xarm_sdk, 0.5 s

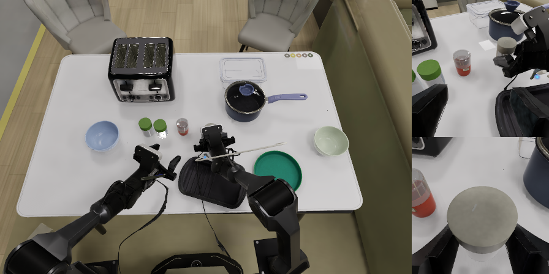R 476 -100 62, 82 12 -56, 17 -98 4, 45. L 363 62 160, 74 -48 -47, -54 -84 0, 65. Camera 5 -46 975, 45 -3 -89, -6 -100 1
right.set_servo_cartesian([476.3, -99.9, 61.6, 176.0, -55.6, 13.2])
right.set_gripper_position(473)
left.set_servo_cartesian([362.6, 61.8, 160.2, -180.0, -62.2, -32.8])
left.set_gripper_position(678)

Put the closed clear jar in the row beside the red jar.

right.set_servo_cartesian([509.5, -78.1, 67.2, 178.7, -57.6, 12.3])
right.set_gripper_position(3)
left.set_servo_cartesian([362.7, 61.8, 160.3, -180.0, -62.3, -32.8])
left.set_gripper_position(691)
